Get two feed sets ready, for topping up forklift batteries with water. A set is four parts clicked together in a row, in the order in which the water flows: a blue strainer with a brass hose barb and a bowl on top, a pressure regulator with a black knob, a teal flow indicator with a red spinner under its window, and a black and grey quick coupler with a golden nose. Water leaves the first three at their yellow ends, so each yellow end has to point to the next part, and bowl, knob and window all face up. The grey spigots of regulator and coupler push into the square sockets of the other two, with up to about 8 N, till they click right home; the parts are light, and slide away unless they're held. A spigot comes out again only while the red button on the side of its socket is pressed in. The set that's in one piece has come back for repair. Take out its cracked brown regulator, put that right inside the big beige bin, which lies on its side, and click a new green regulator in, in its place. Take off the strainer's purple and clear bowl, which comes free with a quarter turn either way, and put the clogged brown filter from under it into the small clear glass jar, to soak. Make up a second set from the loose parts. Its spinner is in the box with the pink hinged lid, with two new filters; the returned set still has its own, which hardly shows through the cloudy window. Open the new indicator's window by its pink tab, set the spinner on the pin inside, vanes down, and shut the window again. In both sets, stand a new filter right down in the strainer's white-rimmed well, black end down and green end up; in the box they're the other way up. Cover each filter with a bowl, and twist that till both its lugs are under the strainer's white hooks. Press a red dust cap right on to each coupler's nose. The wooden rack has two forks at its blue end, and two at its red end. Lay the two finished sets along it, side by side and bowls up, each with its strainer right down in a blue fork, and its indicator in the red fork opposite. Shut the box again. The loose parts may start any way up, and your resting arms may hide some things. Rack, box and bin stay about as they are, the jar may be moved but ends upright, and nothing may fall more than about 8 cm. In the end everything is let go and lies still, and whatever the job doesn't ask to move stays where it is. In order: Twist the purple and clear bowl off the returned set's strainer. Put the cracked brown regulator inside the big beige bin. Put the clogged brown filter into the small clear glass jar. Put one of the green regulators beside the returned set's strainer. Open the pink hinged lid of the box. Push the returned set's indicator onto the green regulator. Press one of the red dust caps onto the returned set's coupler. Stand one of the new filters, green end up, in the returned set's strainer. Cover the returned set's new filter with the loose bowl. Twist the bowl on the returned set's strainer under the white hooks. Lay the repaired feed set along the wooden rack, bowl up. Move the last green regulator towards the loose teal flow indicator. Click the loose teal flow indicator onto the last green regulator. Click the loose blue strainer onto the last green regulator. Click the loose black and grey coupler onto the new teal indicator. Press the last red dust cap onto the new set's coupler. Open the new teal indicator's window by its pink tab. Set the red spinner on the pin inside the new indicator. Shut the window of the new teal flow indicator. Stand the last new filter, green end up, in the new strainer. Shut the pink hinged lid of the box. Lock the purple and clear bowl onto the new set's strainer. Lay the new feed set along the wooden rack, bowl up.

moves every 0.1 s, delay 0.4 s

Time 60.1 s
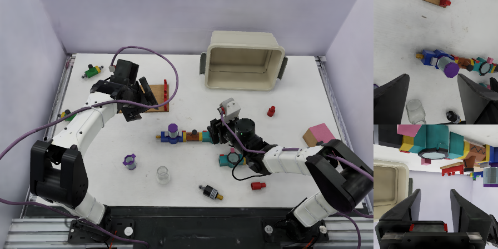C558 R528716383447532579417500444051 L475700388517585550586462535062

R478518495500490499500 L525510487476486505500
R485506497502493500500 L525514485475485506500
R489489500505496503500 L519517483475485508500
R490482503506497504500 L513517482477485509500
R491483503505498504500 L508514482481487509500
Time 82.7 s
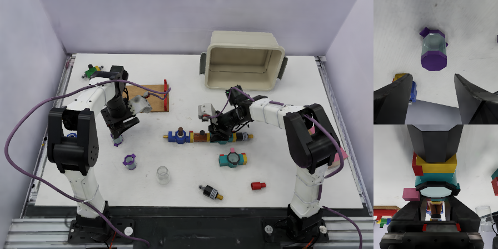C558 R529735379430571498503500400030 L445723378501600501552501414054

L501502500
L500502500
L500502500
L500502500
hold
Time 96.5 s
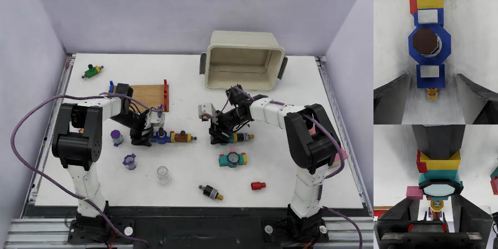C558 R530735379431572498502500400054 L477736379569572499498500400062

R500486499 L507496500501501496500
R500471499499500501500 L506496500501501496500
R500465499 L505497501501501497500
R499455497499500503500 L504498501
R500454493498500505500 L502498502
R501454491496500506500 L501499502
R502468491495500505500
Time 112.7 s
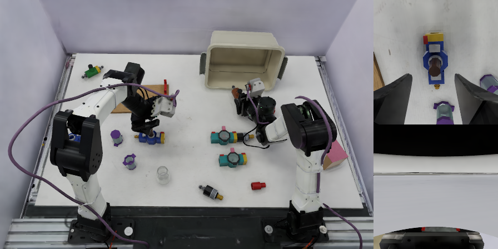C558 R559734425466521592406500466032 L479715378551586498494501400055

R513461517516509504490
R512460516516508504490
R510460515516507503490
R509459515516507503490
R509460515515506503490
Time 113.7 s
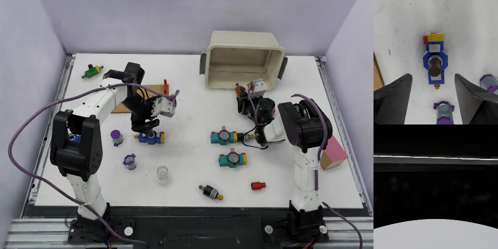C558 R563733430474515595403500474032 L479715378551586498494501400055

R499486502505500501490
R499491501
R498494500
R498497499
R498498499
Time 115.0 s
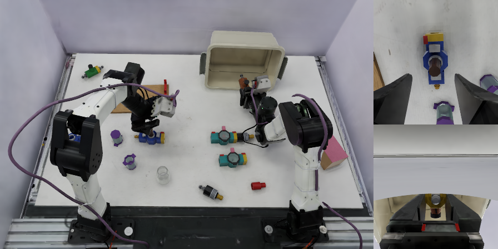C558 R564726432478504598402500478032 L479715378551586498494501400055

R492536535491499498490 L500519501
R493549530487499497490 L501511503
R494550521487499497490 L501504505503501499500
R495546517488499498490 L501503503
R495542514490500498490 L500503502
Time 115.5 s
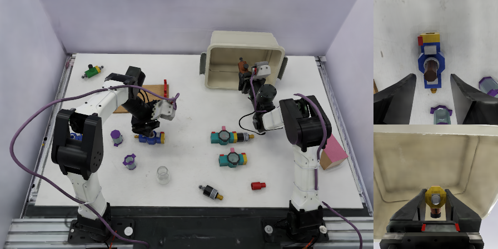C558 R562714445478493597402500478032 L478720377551586495494498400044

R495540514491500498490 L500503501
R496541512491500498490 L500502500
R497541507491500498490
R498542503491500498490
R498543500491499498490
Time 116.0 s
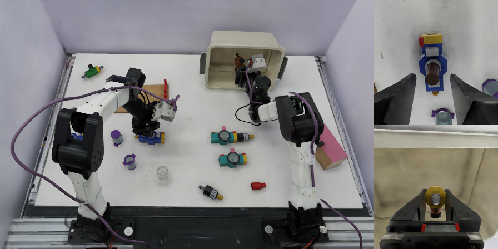C558 R560718454478496598402500478032 L478722378551586496494499400044

R498544500492499498490
R498544500492500498490
R498542499493500498490
R498537499493499498490
R498532499494500499490
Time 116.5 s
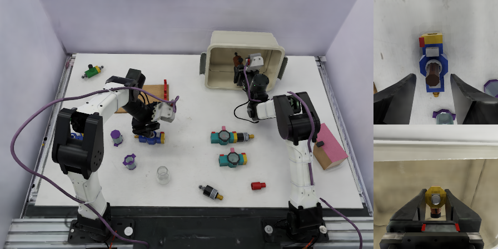C558 R559721457478498598402500478032 L478722378551586497493500400044

R498528499495500499490
R498528499495499499490
R499529499494499499490
R499527498495500499490
R499519498496500499490
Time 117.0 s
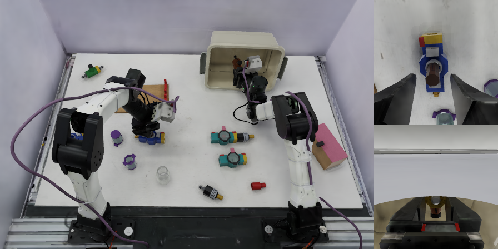C558 R559724457478500598402500478032 L478722378551586497493500400044

R498508499
hold
R499497500
R499497500
R498497500
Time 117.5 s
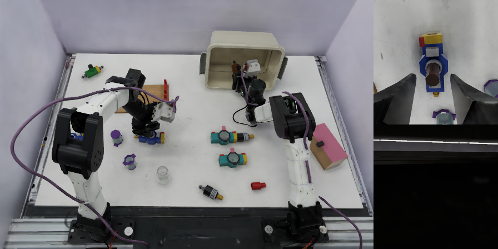C558 R559732457478504598402500478032 L478722378551586497493500400044

R499497500
R499497500
R500497500
R501497501
R501497501
R501497501
R501497500
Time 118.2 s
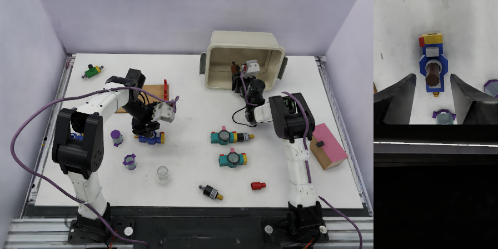C558 R559732457478505597402500478032 L478722378551586497493500400044

R501497500
R501497500
R500497500
R500497500
R500497500
R500497500
R500497500500499500522 L500500500500500500460
R500497500501499500522 L500500500500500500460
R500498500501500500520 L500500500500500500470
R500498500 L500500500500500500486
R500498500 L500500500500500500486
R500498500 L500500500500500500486
R500498500
R503495486 L500490500
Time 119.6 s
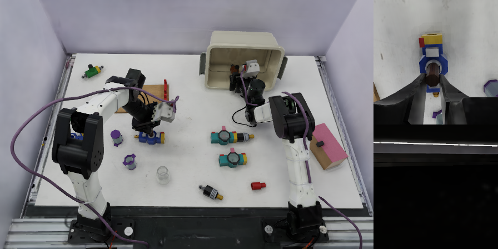C558 R559732457478505597402500478052 L478722378551586497493500400015

R506493471 L500481500
R507494469 L500479501
R507488466 L501471504
R508487465 L501467504
R507493467 L501471504
R508493466 L504469493
R508492465 L508467482501499500490
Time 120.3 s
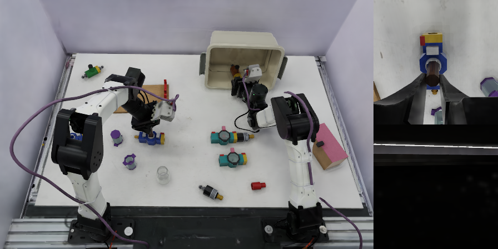C558 R561730449478505597402500478052 L478719377551586496493499400015

R508496467 L509470481
R506497480 L512472474501497500490
R503498493 L515479467
R503504497 L516485461499497501490
R503507496 L516489458498496501490
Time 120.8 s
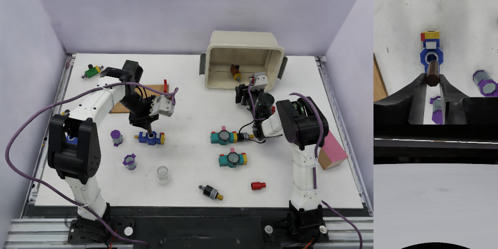C558 R563728436478505597402500478052 L478709375551586497494500400015

R503508496 L516491459499495502490
R503509496 L515494462499495502490
R502508497 L515497465500494502490
R501506498 L513500470501494502490
R500505498 L512502476501494503490
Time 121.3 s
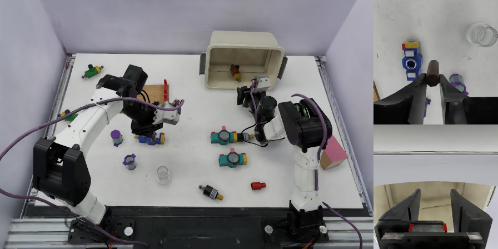C558 R564725433478502598402500478052 L484700360553585499496501400015

R500504499 L511502484502494503490
R500503499 L508502494503494503490
R500503500 L506508499503495503490
R500503500 L505511503503496502490
R500502500 L505513504503497502490
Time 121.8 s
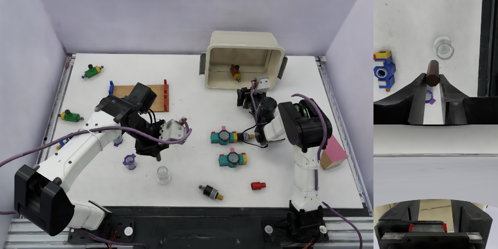C558 R564726432478504598402500478052 L490698342554584497498498400015

R500502500 L506512505504497502490
R500502500 L506510506505498502490
R500502500 L506509507505498501490
R500502500 L506509507505498501490
R500502500 L506508508505498501490
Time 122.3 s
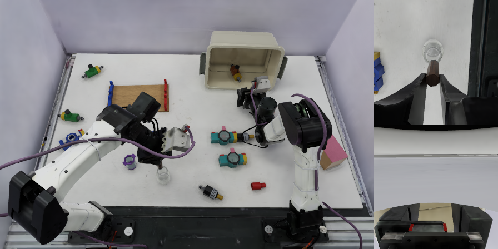C558 R564726432478504598402500478052 L490700338553585497501496400015

R500502500 L506505509505499501490
L505503510505499501490
L504502511505499501490
L504502510505499502490
L503502510505499502490
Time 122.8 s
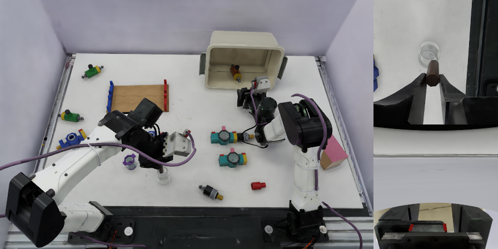C558 R564726432478504598402500478052 L491703337553585498502496400015

L503502508504499502490
L502502507
L501502504
L501502502
L501502500
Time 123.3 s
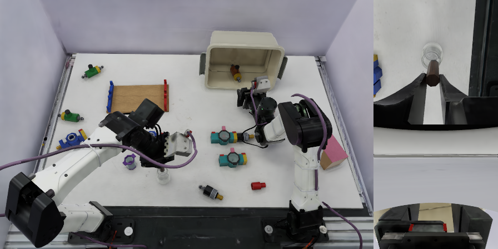C558 R564726432478504598402500478052 L492703338552585501502499400015

hold
hold
hold
hold
hold
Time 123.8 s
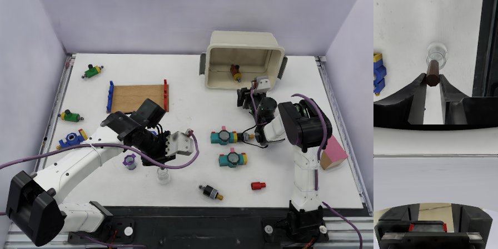C558 R564726432478504598402500478052 L492704339551586503503501400015

L501502500
L502505500
L502506500
L501506500
L500505499
L500503499
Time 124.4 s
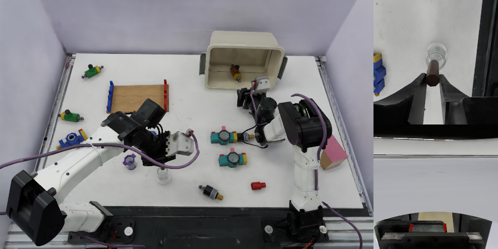C558 R564727432478504598402500478052 L492704339551586503503501400015

L500503499
L500503499
L499503499
L499502499
hold
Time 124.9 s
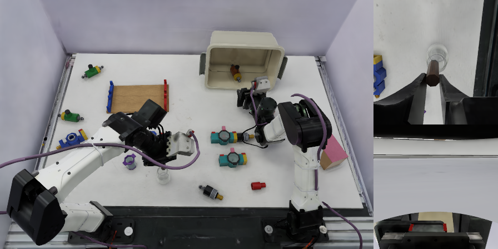C558 R564727432478504598402500478052 L493705340551586503503502400015

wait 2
L500503500
L500505500
L500507500
L500506501
L501507502
L501507503
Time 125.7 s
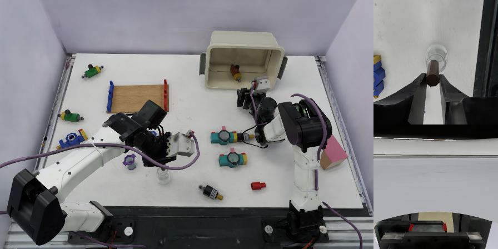C558 R564727432478504598402500478052 L493706339551586502503501400015

L501508503
L501508502
L501507502
L501507502
L501507503
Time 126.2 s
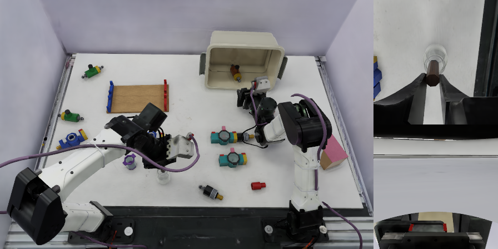C558 R564727432478504598402500478052 L492710339551586502503500400015

L501507503
L501507503
L501507502
L501506502
L501507502
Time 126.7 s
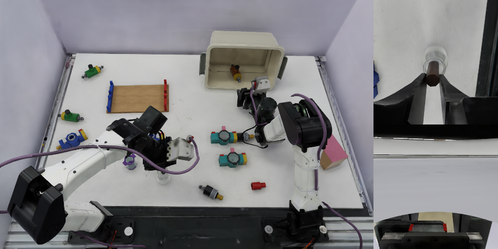C558 R564727432478504598402500478052 L492713339551586502503500400015

L501507503
L501507503
L501504502
L501502502
L501500502
